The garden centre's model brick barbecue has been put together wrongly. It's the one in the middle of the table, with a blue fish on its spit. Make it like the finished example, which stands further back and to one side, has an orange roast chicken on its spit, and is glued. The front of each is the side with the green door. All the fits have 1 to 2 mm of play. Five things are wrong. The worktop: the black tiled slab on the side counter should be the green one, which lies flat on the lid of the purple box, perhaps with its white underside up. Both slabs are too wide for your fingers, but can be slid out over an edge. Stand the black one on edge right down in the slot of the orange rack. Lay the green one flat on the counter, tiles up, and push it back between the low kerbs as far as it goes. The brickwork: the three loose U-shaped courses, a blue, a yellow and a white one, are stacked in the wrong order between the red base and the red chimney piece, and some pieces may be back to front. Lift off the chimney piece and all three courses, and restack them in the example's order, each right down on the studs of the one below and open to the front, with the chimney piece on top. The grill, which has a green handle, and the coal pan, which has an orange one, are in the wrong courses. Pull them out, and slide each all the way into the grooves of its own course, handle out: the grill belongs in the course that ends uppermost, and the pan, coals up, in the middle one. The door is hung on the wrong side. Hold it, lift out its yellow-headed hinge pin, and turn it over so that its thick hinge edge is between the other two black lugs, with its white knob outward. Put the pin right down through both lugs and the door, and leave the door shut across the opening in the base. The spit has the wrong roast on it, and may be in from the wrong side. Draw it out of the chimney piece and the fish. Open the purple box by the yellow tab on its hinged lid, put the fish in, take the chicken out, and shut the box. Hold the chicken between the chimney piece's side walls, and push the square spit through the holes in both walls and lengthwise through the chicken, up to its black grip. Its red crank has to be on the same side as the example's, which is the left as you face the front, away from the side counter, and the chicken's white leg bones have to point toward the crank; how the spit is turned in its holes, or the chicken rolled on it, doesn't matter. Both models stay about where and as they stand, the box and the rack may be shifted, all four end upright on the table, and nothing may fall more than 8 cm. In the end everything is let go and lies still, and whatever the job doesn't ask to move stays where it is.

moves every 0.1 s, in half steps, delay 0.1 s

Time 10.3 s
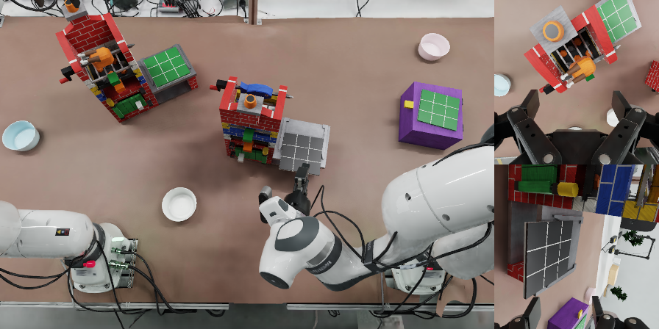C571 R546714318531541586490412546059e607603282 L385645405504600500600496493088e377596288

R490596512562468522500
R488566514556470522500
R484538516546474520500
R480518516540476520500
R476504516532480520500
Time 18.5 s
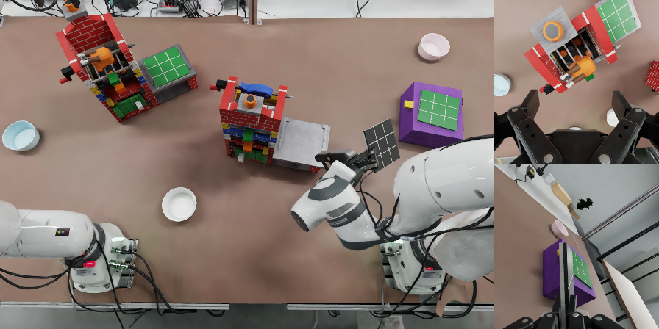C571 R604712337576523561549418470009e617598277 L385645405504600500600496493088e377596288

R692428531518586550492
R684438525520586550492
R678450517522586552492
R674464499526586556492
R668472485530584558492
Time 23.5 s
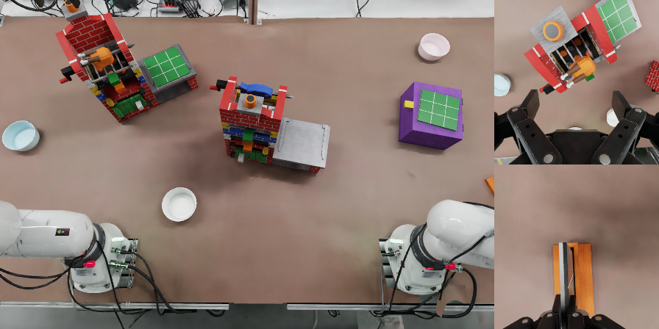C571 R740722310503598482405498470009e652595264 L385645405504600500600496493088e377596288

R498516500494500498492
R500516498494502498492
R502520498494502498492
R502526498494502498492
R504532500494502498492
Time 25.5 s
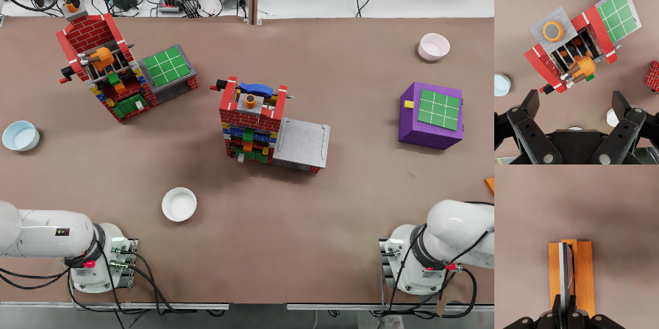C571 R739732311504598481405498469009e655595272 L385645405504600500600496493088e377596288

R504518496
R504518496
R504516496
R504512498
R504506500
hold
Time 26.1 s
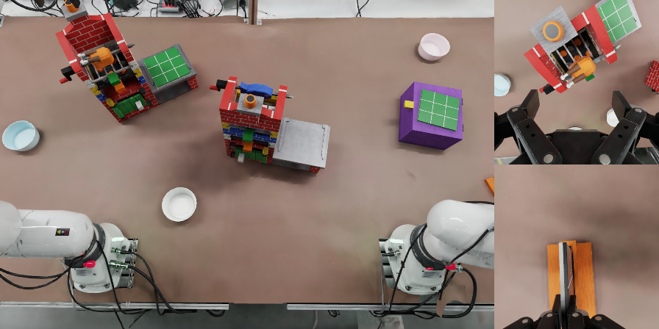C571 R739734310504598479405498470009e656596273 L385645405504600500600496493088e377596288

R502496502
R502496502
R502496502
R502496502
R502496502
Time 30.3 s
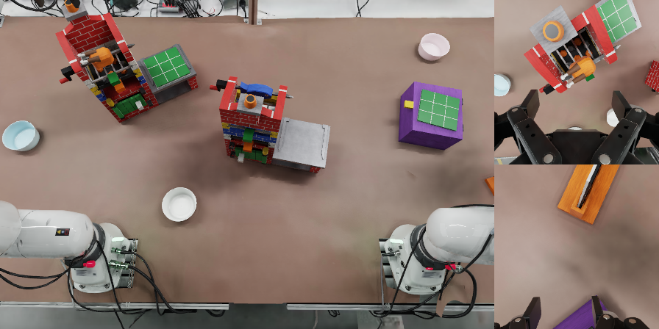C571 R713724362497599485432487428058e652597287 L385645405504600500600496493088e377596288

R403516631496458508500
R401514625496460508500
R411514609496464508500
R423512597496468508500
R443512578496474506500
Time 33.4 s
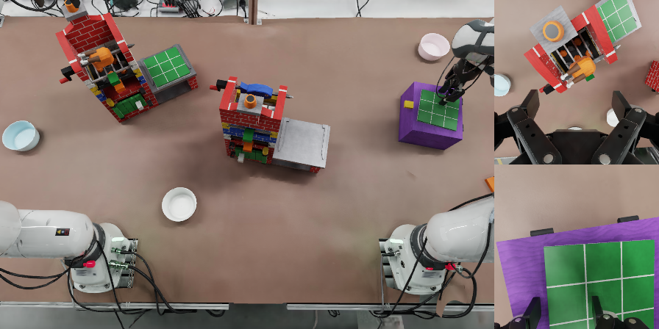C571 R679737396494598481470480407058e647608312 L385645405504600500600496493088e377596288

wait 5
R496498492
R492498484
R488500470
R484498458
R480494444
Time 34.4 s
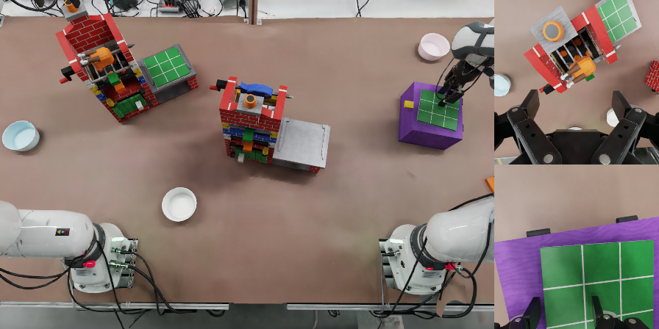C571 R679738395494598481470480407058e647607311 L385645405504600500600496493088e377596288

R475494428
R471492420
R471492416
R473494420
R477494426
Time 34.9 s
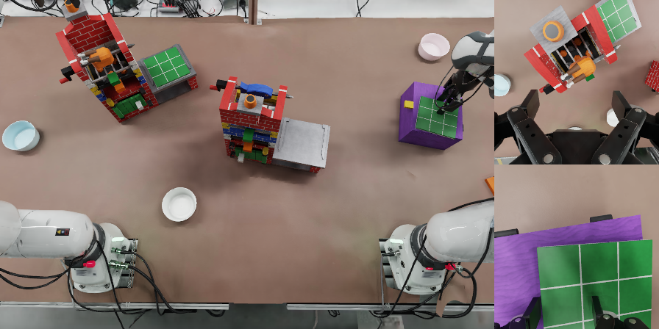C571 R675738385492598482469480407058e647603304 L385645405504600500600496493088e377596288

R484494438
R488494446
R492492458
R496492466
R498472474
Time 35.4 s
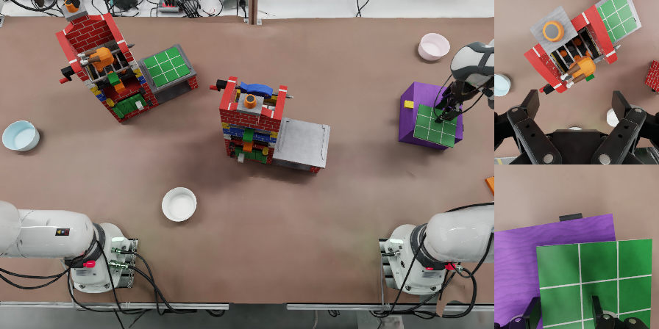C571 R672738378492598482469480407058e646600298 L385645405504600500600496493088e377596288

R500454480
R498440480498490494500
R492430476494486494500
R482436462488468494500
R472444452482452492500
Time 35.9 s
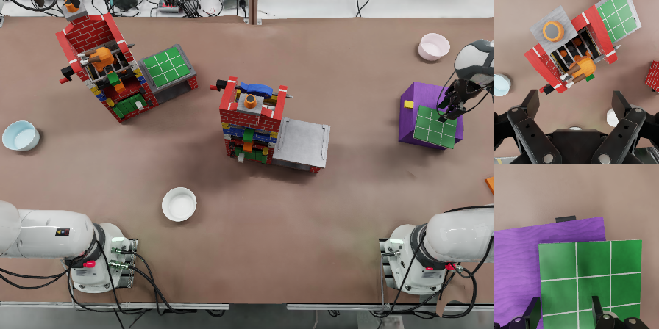C571 R671731376494598481474480406058e645598293 L385645405504600500600496493088e377596288

R460450438474428490500
R449452428466408488500
R445452422460396488500
R445452420458392490500
R453454422458392490500
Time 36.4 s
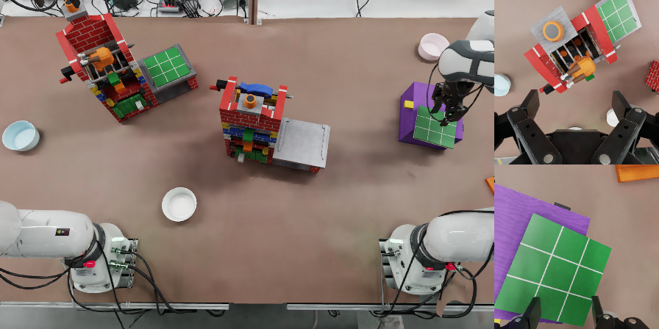C571 R662724367511593465517464408058e642597289 L385645405504600500600496493088e377596288

R461454422458396492500
R474458430460406492500
R480460436462416492500
R490466450470432494500
R498468460474444494500
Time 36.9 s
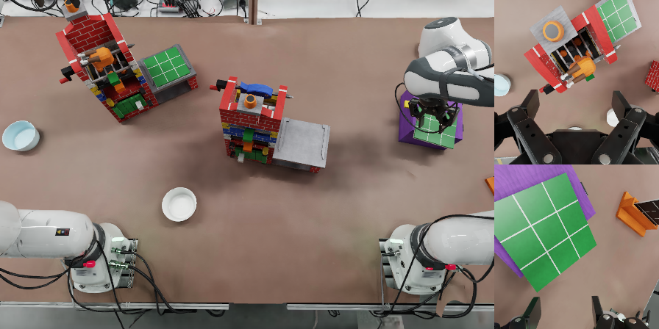C571 R652720355538582458562444445058e638596285 L385645405504600500600496493088e377596288

R506472470482460494500
R512474478488472494500
R516476486492482494500
R518478490496488496500
R518478492496490496500
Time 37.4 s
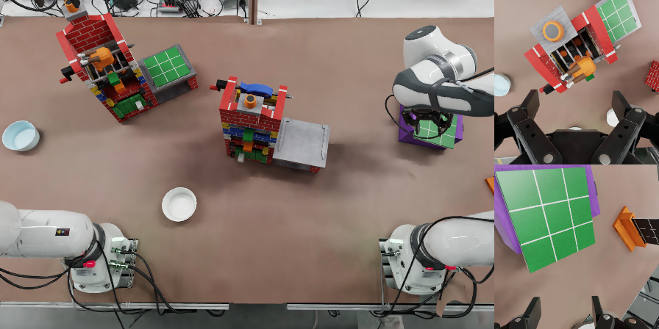C571 R649719351546579458571439463058e636595283 L385645405504600500600496493088e377596288

R516478492498492494500
R516478492498492494500
R512482494500494496500
R508488496
R504494496
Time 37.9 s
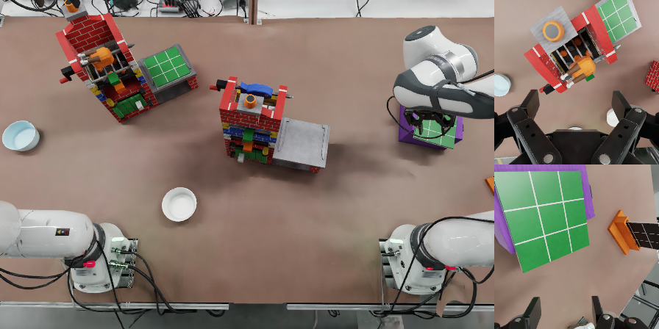C571 R651716351549577459571438467058e637595281 L385645405504600500600496493088e377596288

R504498498
hold
R502502502
R500502504
R500502504
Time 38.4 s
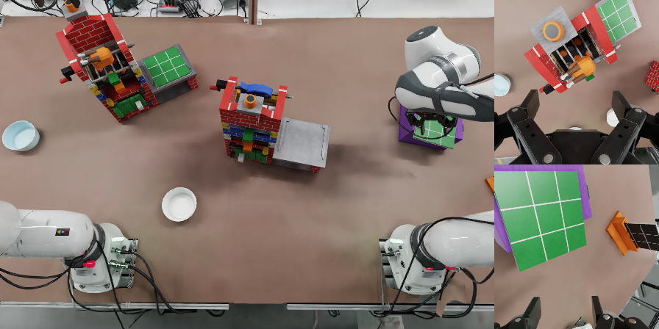C571 R652715350549577460571438467058e637595280 L385645405504600500600496493088e377596288

R498502504
R498502504
R498502504
R498502504
R500502504
R496500498494492500500
R492498492488482500500
R482494478478462498500
R474490466468446496500
R464490452456426494500
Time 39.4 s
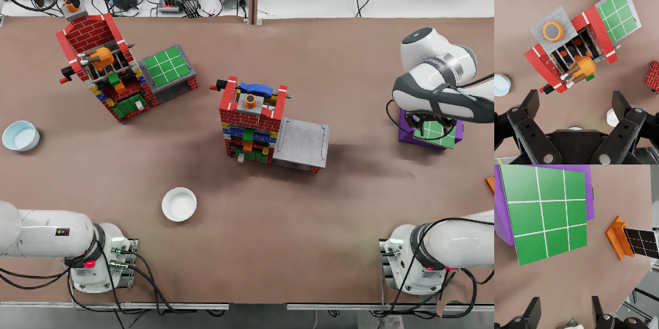C571 R651715349553575461574436480058e636595279 L385645405504600500600496493088e377596288

R460488442446412494500
R460488438440406494500
R466488436436404494500
R472488438432406494500
R478488438428406495500
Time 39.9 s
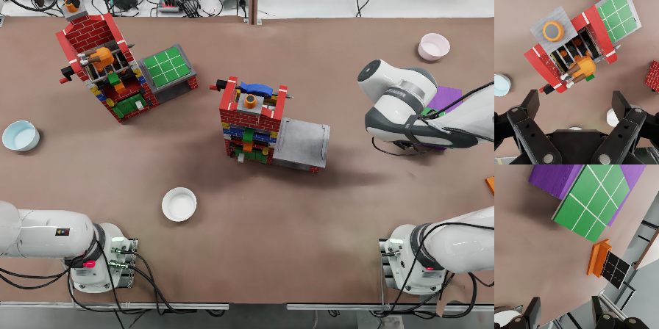C571 R642714340575560472566440545058e632595278 L385645405504600500600496493088e377596288

R484490442424408493500
R488494444422410491500
R494500448418414489500
R496504452416416485500
R504510464414418481500
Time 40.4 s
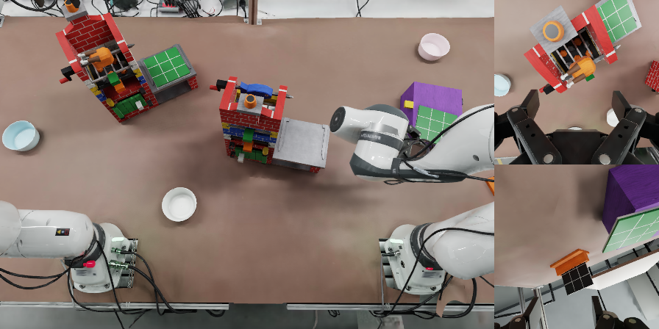C571 R637714329589546495515483597058e630595274 L385645405504600500600496493088e377596288

R508514474412420479500
R514522488408424473500
R518532498406428469500
R524548516404434463500
R530562526402438459500
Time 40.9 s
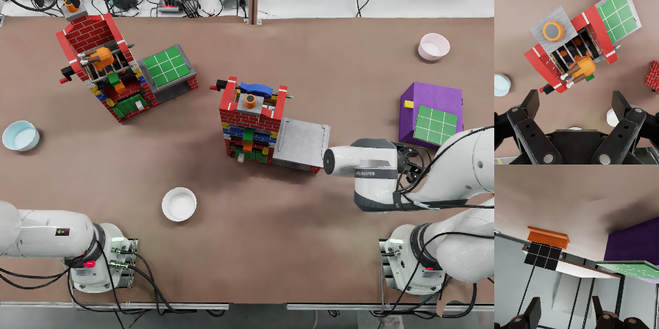C571 R639716328593533517469542585058e626596275 L385645405504600500600496493088e377596288

R538574542402444451500
R546584554402448445500
R554588562410458443500
R562590566418468441500
R556580564434478446500
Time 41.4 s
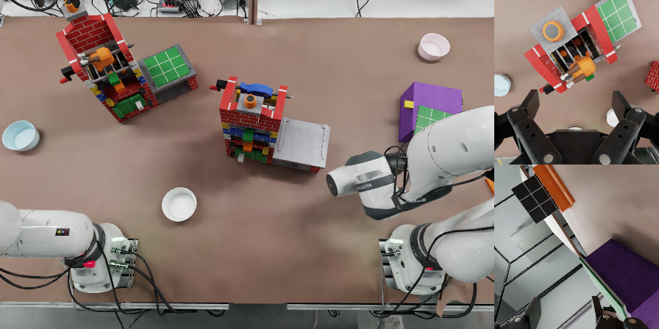C571 R646725339592518536468587539058e617601289 L385645405504600500600496493088e377596288

R548570560446484450500
R536558552458488460500
R530548542466490466500
R524538532476494474500
R520530524480496480500
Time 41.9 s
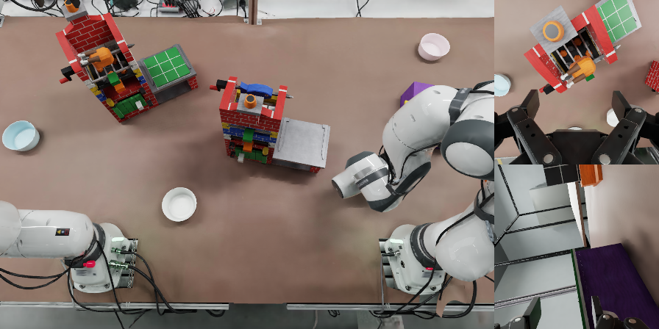C571 R655734350590504544492599508058e608613309 L385645405504600500600496493088e377596288

R516524516486498486500
R514520512488500490500
R512516506492502492500
R510514500494502496500
R510514498
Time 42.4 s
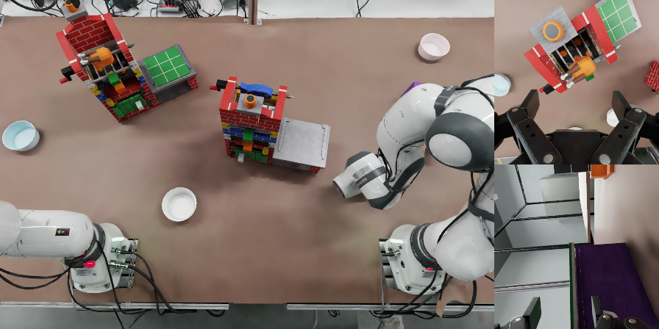C571 R656736353589500547499600501058e606618313 L385645405504600500600496493088e377596288

R510512496
R510512496
R510512496
R508512496
R504510496
R500508498
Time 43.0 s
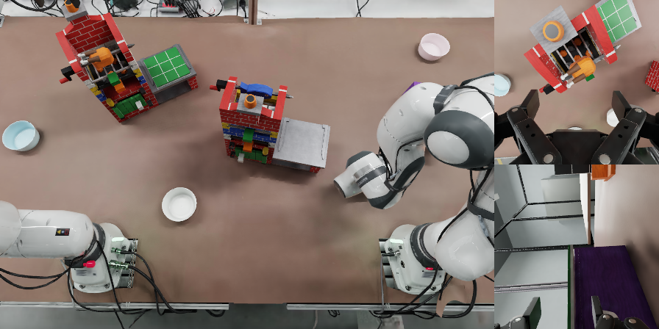C571 R658737353589500546500600499058e606619315 L385645405504600500600496493088e377596288

R496504500
R494500500
R494498500
R496496498
R500496498
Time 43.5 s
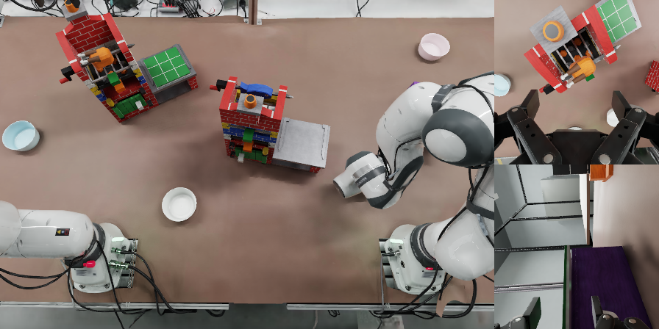C571 R657738353589501546500600499058e606620316 L385645405504600500600496493088e377596288

R502496498
R502496498
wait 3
R516498506500502500476
R530498512500504500476
R534498516500504500476
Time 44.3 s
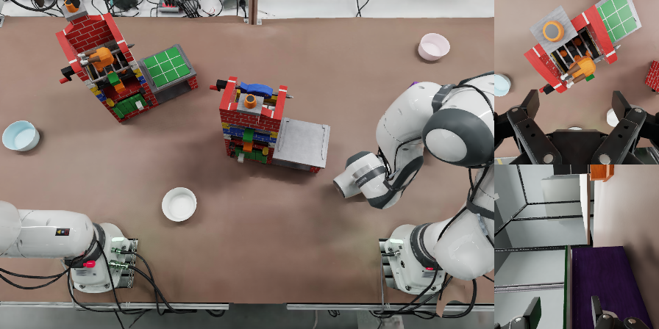C571 R658738353589500546500600499050e606620316 L385645405504600500600496493088e377596288

R538498520500502500492
R534498518
R530500516
R522502512
R520502510
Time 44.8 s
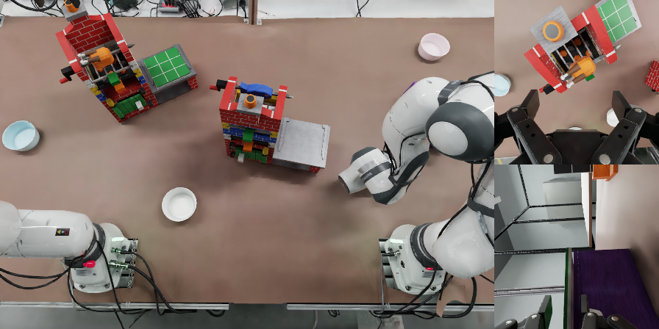C571 R663737356590499544501600500034e609620318 L385645405504600500600496493088e377596288

R520504510
R520504508
R522504508
R520506506
R516506504
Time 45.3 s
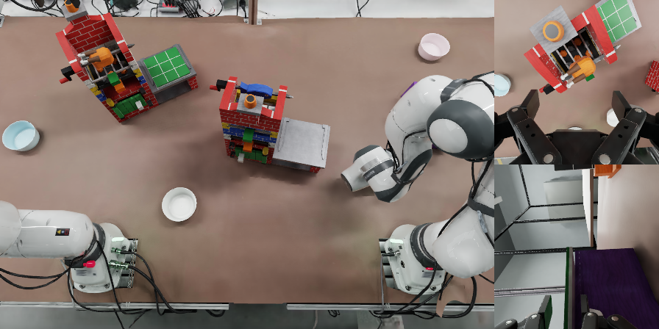C571 R666737357590498544502600500034e610620318 L385645405504600500600496493088e377596288

R512508500
R510508500
R508508500
R508508500
R508504498
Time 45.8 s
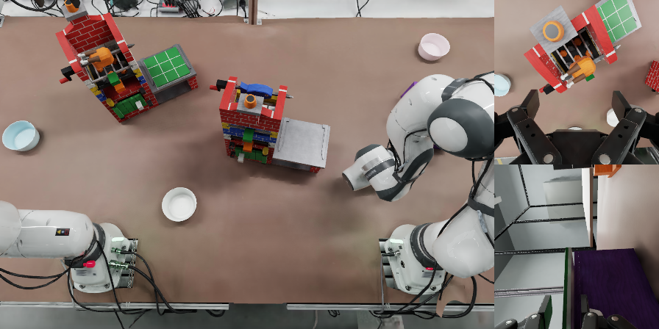C571 R667737358590499544501600500034e611620319 L385645405504600500600496493088e377596288

R504500498
hold
R496496500
R494494502
R496494502
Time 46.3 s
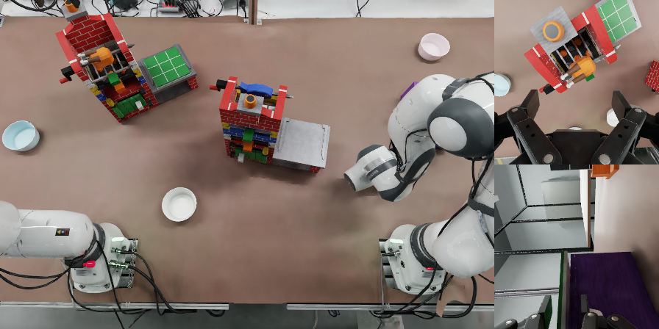C571 R668738357590500544500600499034e611620319 L385645405504600500600496493088e377596288

R496494502
R500494500
R500496500
hold
hold
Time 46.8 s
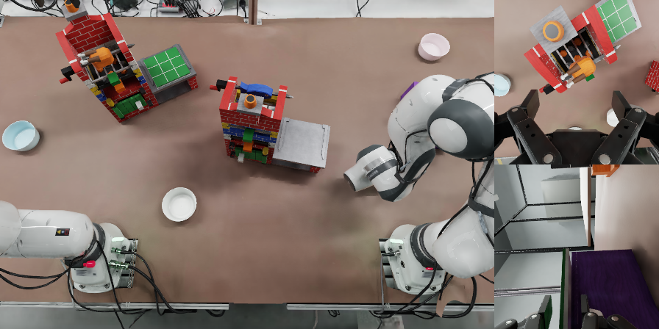C571 R667738358589500545500600499034e610619318 L385645405504600500600496493088e377596288

hold
hold
hold
R500500498500502500466
R500500498500502500466
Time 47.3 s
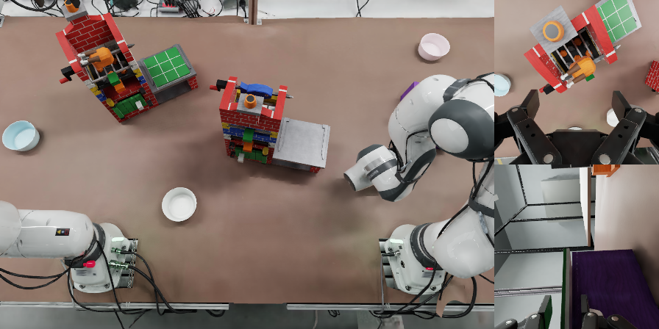C571 R667738358589500545500600499034e611619318 L385645405504600500600496493088e377596288

R500500498500502500466
R500500498500502500482
R500500498500502500492
R500500498500502500492
R500500498500502500492
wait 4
R496480496
R492460494
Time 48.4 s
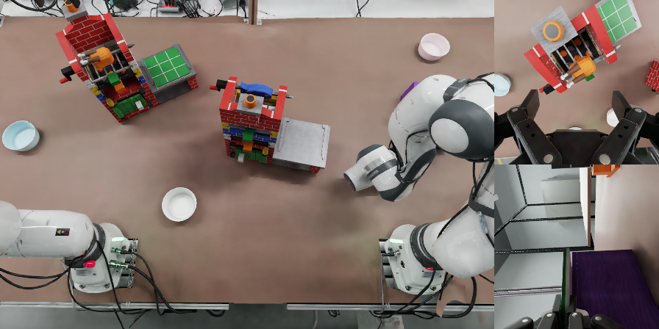C571 R667738358590500544500600499009e611618317 L385645405504600500600496493088e377596288

R486444494
R480434490
R474440486500494500492
R470450484498492498492
R450462478494488496492
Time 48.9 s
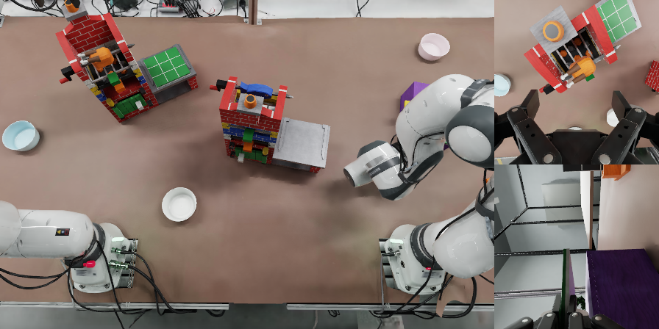C571 R665730357590501543500600498009e613612311 L385645405504600500600496493088e377596288

R430470472490486494492
R392472461484482494492
R362468453480478492492
R340466445480474492492
R332466441482474494492
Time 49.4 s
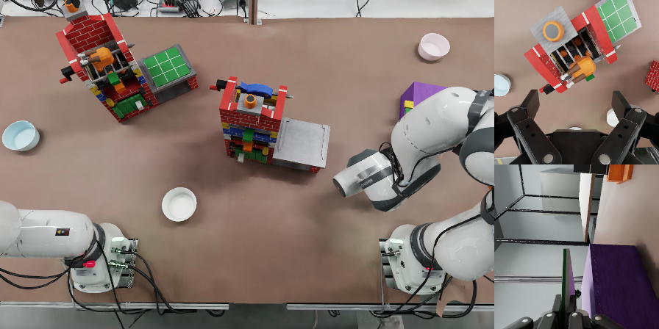C571 R649728351587506549501599486009e611608302 L385645405504600500600496493088e377596288

R330474437488478500492
R330484437492482504492
R330492435500488508492
R332500433506494510492
R330494431512498512492
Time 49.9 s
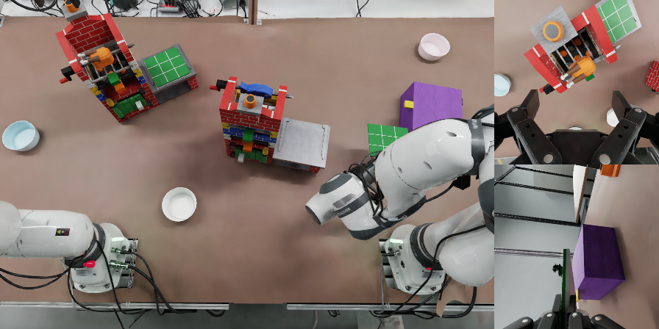C571 R617725338579515559498598478009e605605289 L385645405504600500600496493088e377596288

R329494429516502510492
R327488427524504508492
R329484427530508506492
R327492427528510500492
R327502429526514496492
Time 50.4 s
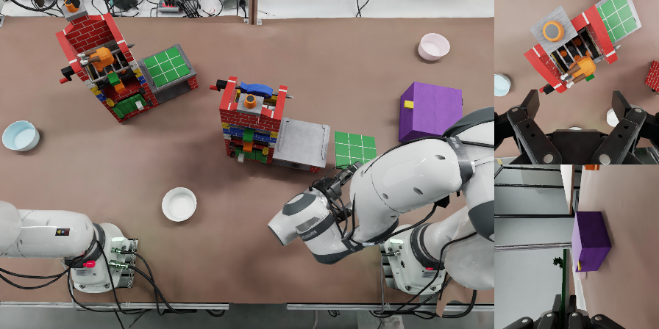C571 R586719325576517562488598487009e596609285 L385645405504600500600496493088e377596288

R334520433520514490492
R344536437516516486492
R370546447512518482492
R390550457510518480492
R414548467508516480492
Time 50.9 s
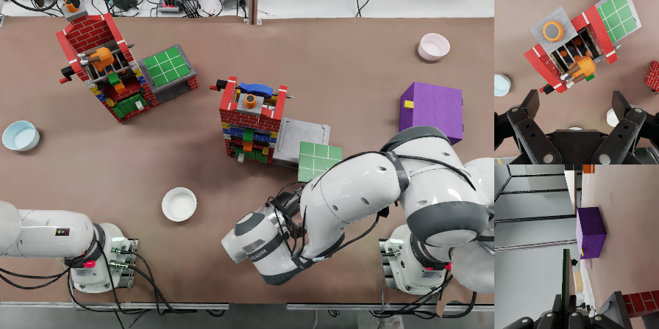C571 R556718315578512561490599494009e579625285 L385645405504600500600496493088e377596288

R430542474506514482492
R446534480506510484492
R456526484506508486492
R468530494508506488492
R476538500508504488492
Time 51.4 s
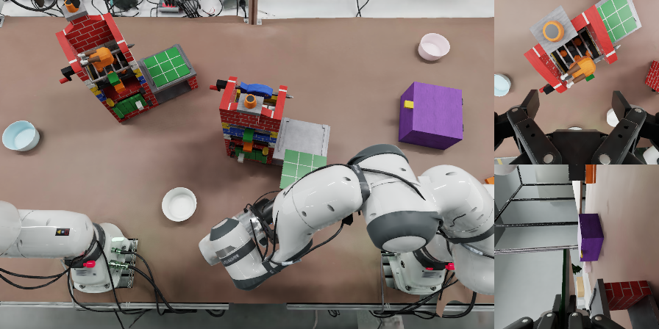C571 R545722310582508557495600493009e569639283 L385645405504600500600496493088e377596288

R486548510508504488492
R494556518510502488492
R498556520510502488492
R498552522510500490492
R498544518510498492492
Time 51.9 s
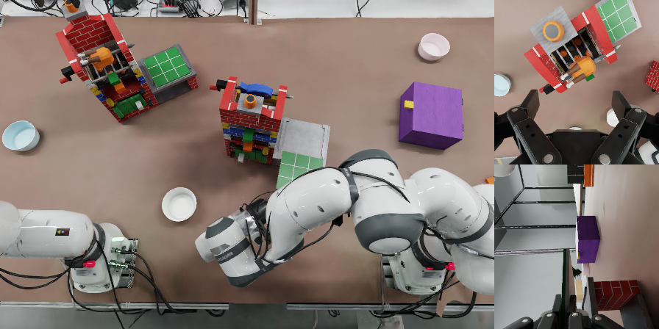C571 R543728311584507554496600493009e566645283 L385645405504600500600496493088e377596288

R496538516510498492492
R496530514510498494492
R496526512510498494492
R496524512510498494492
R496524510508496494492
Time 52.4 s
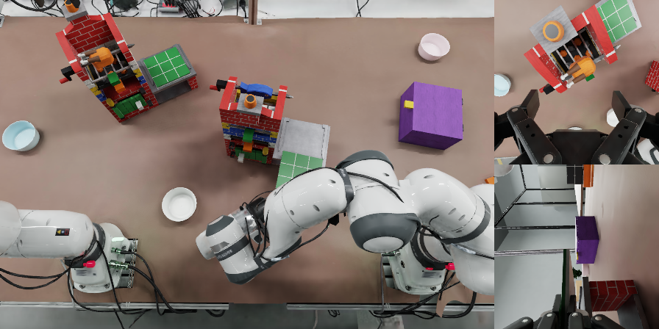C571 R543730312584506554497600493009e565648284 L385645405504600500600496493088e377596288

R496524510508496494492
R496524510508496494492
R500522506508498494492
R502518502506500494492
R504510498506500494492
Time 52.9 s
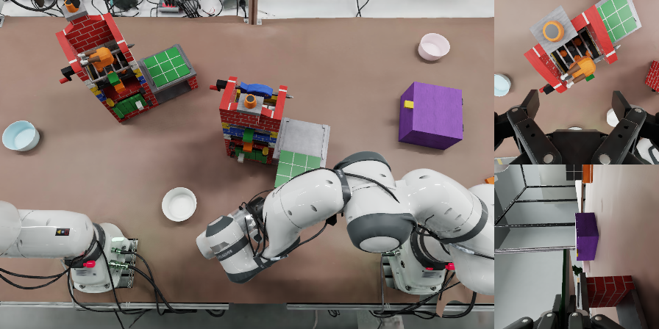C571 R542732313583504555498600495009e564650284 L385645405504600500600496493088e377596288

hold
R500496496
R500492498
R500492500
R502494502
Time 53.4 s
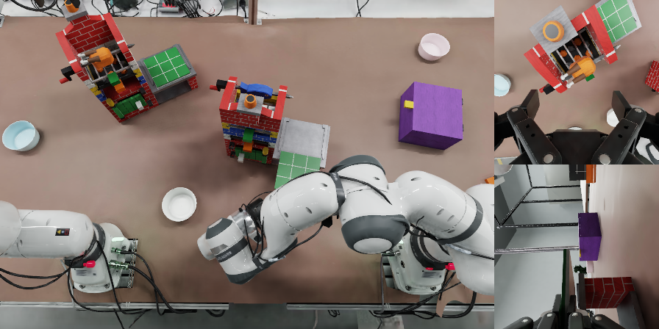C571 R542734313583501555501600497009e563654283 L385645405504600500600496493088e377596288

R504496502
R504496502
R504496502
R504496502
R504496502
R504498502
R504500504
R506504504
R506506504
R506508504
R506510504
R506512504
R506514506
R506514508
R506516512
R506516514
R504516518
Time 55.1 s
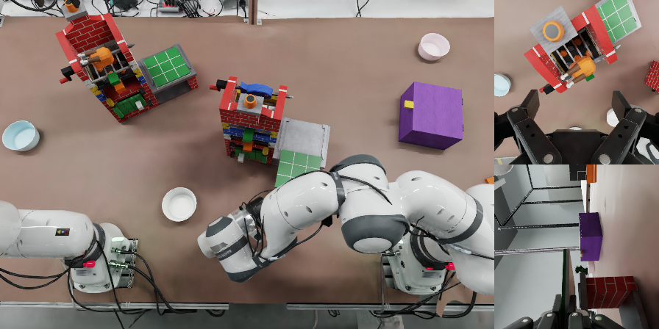C571 R543733314584500555501600498009e563654284 L385645405504600500600496493088e377596288

R504516520
R504516522
R504514522
R504514524
R504512524
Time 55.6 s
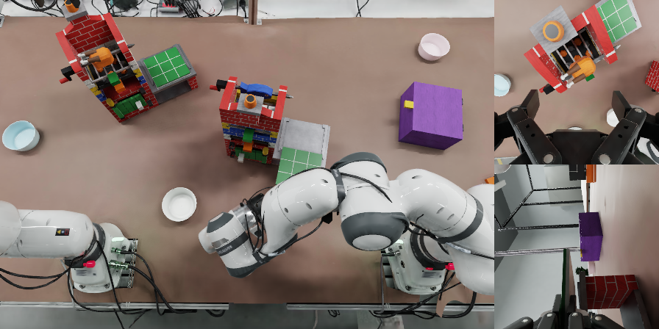C571 R544734317584500554501600499009e563654285 L385645405504600500600496493088e377596288

R504512526
R502510524
R502510522
R502508516494498502492
R500508512494496502492
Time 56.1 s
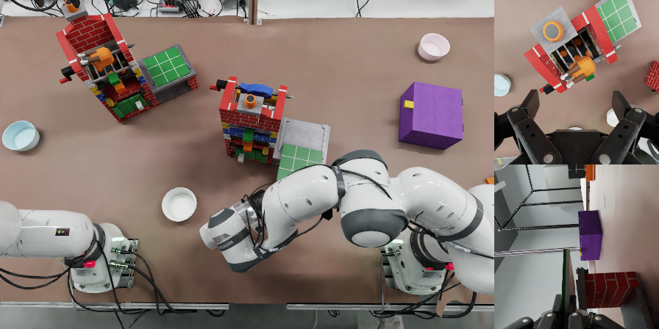C571 R545734320584500554501600500009e564654286 L385645405504600500600496493088e377596288

R500508510494496502492
R498508508494496500492
R500508508494496500492
R500508508494496500492
R500506508
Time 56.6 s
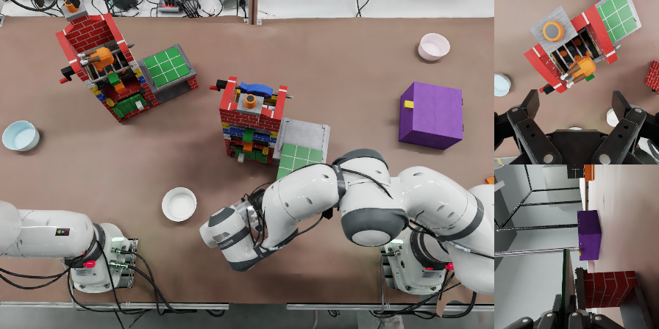C571 R545735320584500554500600499009e564653287 L385645405504600500600496493088e377596288

R498506506
R498506504
R498506502
R498506502
R498506500
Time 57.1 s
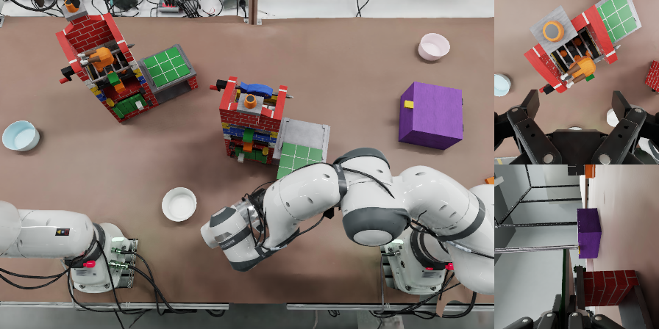C571 R545735321583501555500600497009e564652287 L385645405504600500600496493088e377596288

R498506500
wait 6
R500502500
hold
R500504500500500502492
R500504502
hold
R498504502
R498504502500498502492
R498504502
R500502504
R504496504
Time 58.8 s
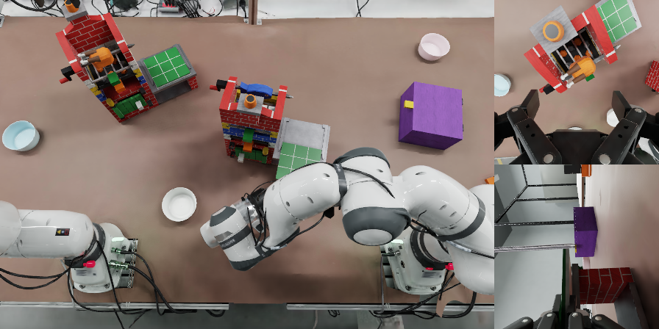C571 R544736322583503556499600496009e564652287 L385645405504600500600496493088e377596288

R504496506
R504496508
R504496508
R504496508
R504496512
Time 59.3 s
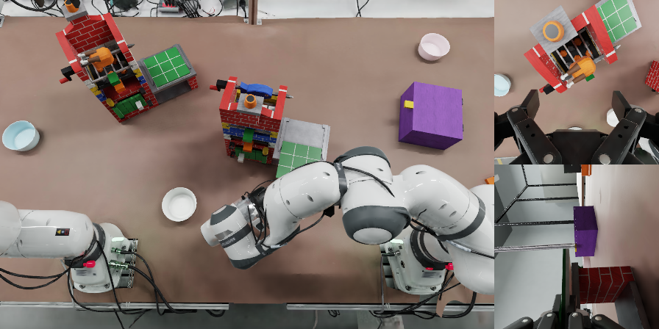C571 R544736323583503556499600497009e565652288 L385645405504600500600496493088e377596288

R506496514
R506494518
R506494520
R506494520
R508494520
